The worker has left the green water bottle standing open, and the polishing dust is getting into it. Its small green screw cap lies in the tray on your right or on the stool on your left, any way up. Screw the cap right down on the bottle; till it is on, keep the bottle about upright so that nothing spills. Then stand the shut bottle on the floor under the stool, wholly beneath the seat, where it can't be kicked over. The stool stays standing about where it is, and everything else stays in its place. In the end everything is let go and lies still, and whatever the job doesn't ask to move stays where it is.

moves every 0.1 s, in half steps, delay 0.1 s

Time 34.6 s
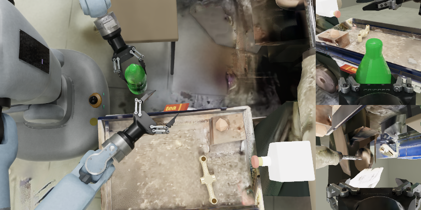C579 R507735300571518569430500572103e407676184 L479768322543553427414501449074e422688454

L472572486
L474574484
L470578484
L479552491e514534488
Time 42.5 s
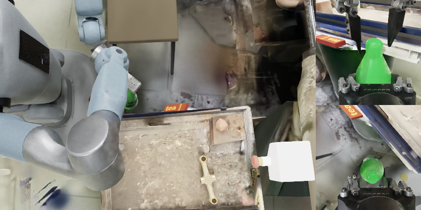C579 R464783320500600500439500421050e468647252 L467804314542554427414500450074e435711443

R502502500500500500492
R500502498500500500492
R500502498500500500492
R500502500500500500492
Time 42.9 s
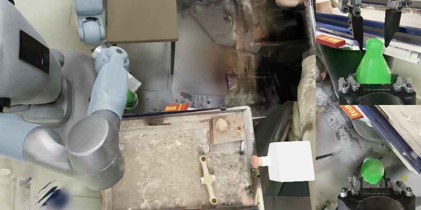C579 R464783319500600500439500421040e468647253 L467804314542554427414500450074e435711443

R500502500500500500492
R500502500500500500492e503508494
R500500500500500500492
R500498500500502500492
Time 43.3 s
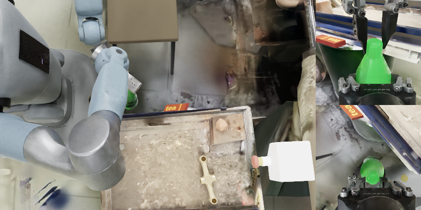C579 R464783319500600500439500421030e468648252 L467804314542554427414500450074e435711443

R502498500500502500492
R502500500500500500492
R502500500500500500495
R500500500500500500495
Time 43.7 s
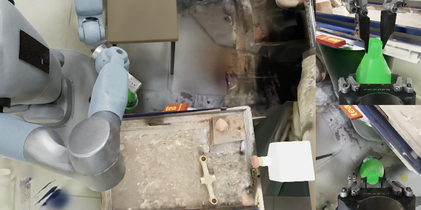C579 R464783319500600500439500421027e468648252 L468804314542554427414500450074e435711443

R500500500500500500506
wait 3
R500500500500526500500
R500500500500552500500
R500500502502562500500
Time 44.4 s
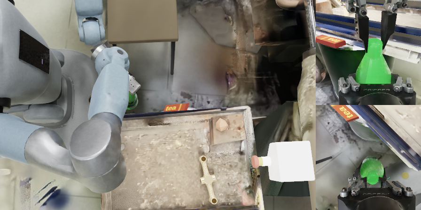C579 R464783319500600499425499434027e469649251 L468804313542554427414500450074e435711443

R500500502502560500500e497492506
R500500502500560500500e488444545
R504498499498558498500
R505498497498560498500
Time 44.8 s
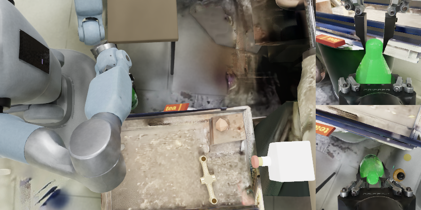C579 R464783320499600500404499474027e468647253 L467804313542554427414500450074e435711443

R502500498498560498500e490472525
R503500496498558500500e490472527
R503500496498558500500
R501500494498560500500
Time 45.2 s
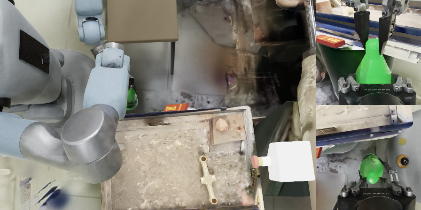C579 R464783320499600500402499518027e467642257 L467804313542554427414500450074e435711443

R501500496498560500500e490476525
R501500496500562500500e491478523
R499502496498562500500
R499502494498560500500
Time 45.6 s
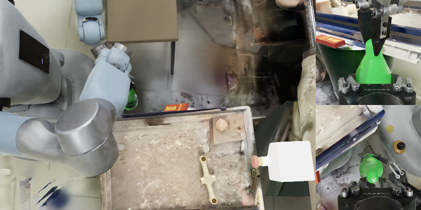C579 R465783320500600501420499560028e466640259 L467804313542554427414500450074e435711443

R497502495498558500500e507516481
R495502495498560500500e513530467
R494502497500562502500
R492502497500560502500
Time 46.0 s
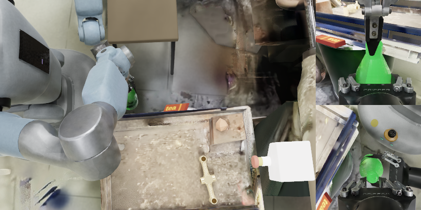C579 R465783320501600500454500589028e467643257 L467804314542554427414500450074e435711443

R494502499500560502500e508528471
R494502499500536502500e508526473
R494502499502510502500
R494500499
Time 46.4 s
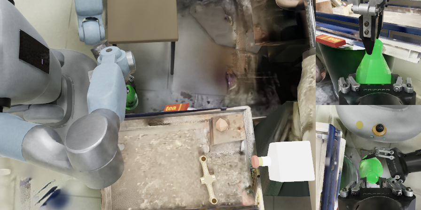C579 R465783320500600500479500598027e468646253 L467804314542554428414500450074e435711443

R494500499
R494502499
R494502499
R494502499
R494500499
R496500499
R496500499
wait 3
R498500500500518500500
R498500500500536500500
R498502500500542500500
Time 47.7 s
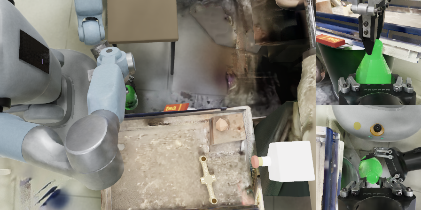C579 R465783320500600501491499600028e468647252 L467804314542554427414500450074e435711443

R500502500500540500500e510532475
R500500500500540500500e510538471
R500500500500542500500
R502500500498542500500
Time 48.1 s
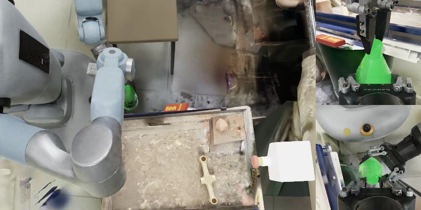C579 R464783320500600501521499598028e469651248 L467804314542554427414500450074e435711443

R502500500498542500500
R504500499500542500500
R504502499500542500500e503526480
R506502499500542500500
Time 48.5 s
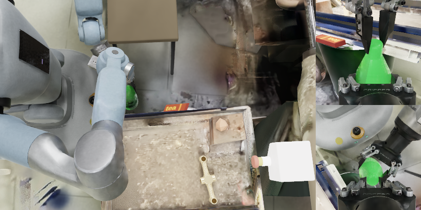C579 R464783320500600500550500587028e470655246 L468804314542554427414500450074e435711443

R504502499500542500500
R507502497498542500500
R507500495498542500500e499490506
R507500497498544500500e490436543
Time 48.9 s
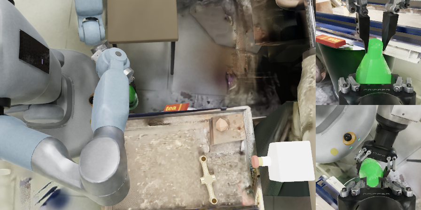C579 R463783320499600501573500568027e470657245 L467804314542554427414500450074e435711443

R509500493496542497500
R512500490497522495524
R512500488496506497524e494480513
R509500491498502498519e497490508
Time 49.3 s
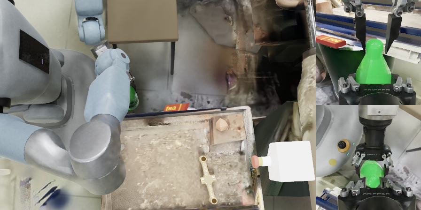C579 R463784320499600501584501554046e468649250 L468804314543554427414500449074e435711443

R514498500499500496506 L496502501
R510498497 L496502501
R510498497 L496502499
R510498499 L496502499
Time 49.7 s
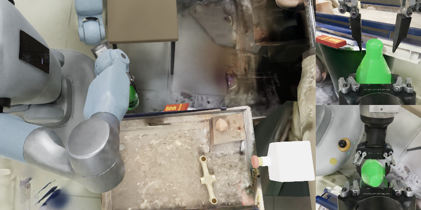C579 R464783320500600500584500554051e468647251 L468804314543554428414500449074e435711443

R506500499 L496502499
R504488501
R502476500
R502478502e481456520
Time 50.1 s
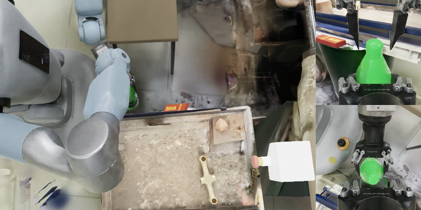C579 R465781319501600500584500554051e467645252 L468804314542554428414500449074e435711443

R498480500e476446529
R503476496
R500470498
R498470500e472456514
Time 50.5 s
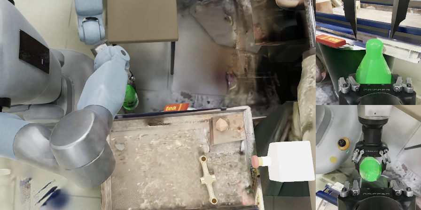C579 R465776319501600500585500553051e463637255 L468804314542554428414500449074e435711443

R498470502e469452520
R502470498
R498472498
R498482500
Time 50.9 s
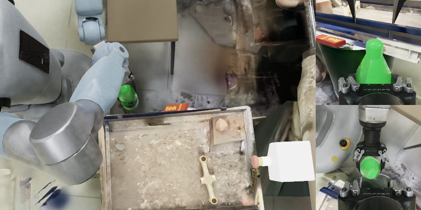C579 R465771319501600500585500553051e458630257 L467804314542554427414500450074e435711443

R498492502e486482512
R496498501e490486515
hold
hold
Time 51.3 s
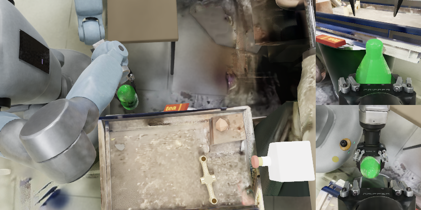C579 R465769319501600500585500553051e456628257 L467804314542554427414500450074e434711443

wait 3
L493498507
L486496514
L471492530
L462488541502498500490
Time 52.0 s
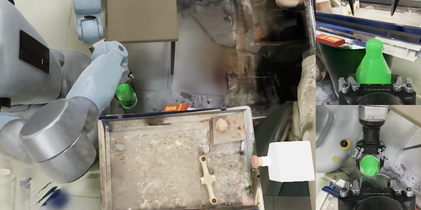C579 R464769319500600500584500554051e456628258 L464803316542554427413500450074e431709445

L452486550
L450484549502498502490
L450484551
L471488530e452484525
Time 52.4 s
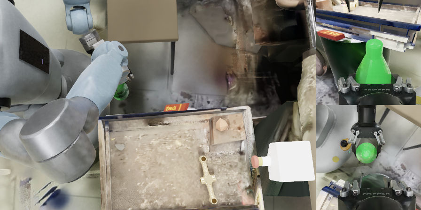C579 R464770319500600500584500554051e456628258 L454801326542556429414500449074e421704452

L471488532e448484525
L462484541502498500490
L448486553
L463490533
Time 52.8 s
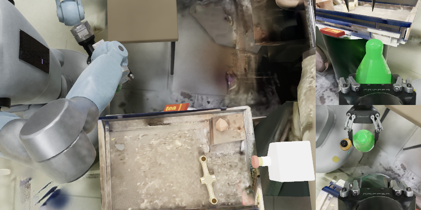C579 R464769319500600500584500554051e456628258 L446799334542557429414501449074e410699457

L467490536500496502490
L460484543
L450486553502496502490
L469490536
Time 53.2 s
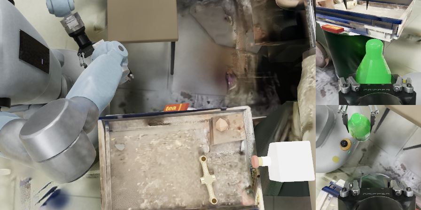C579 R464769319500600500584500554051e456628258 L438797342542558430414500448074e396692461

L470490538
L465488549500496500490
L463494557504492503490
L469498558502492502490
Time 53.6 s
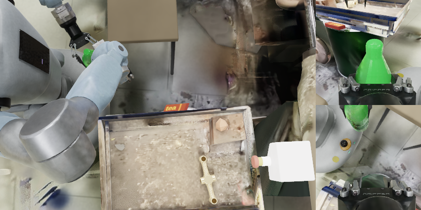C579 R464769319500600500584500554051e456628258 L431795351544559432416501446074e381684461

L473498563500492500490
L475506573502490500490
L481514576502488502490e461462490
L491516577502488502490e479470493
